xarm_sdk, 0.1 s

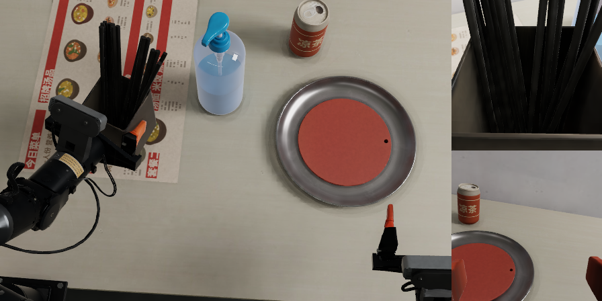R 182 -303 195, 99 2 -15, 5 -98 18, 100. L 318 186 124, 82 -30 -48, -35 -94 -1, 85. Camera -11 -29 941, 33 3 -94, 9 -100 0
right.set_servo_cartesian([182.1, -303.0, 195.4, 129.6, -76.4, 52.3])
right.set_gripper_position(850)
left.set_servo_cartesian([318.0, 185.9, 124.0, -179.0, -61.3, -21.4])
left.set_gripper_position(721)

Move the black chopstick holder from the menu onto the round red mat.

left.set_servo_cartesian([322.0, 184.2, 133.0, -179.5, -63.2, -20.9])
left.set_gripper_position(588)
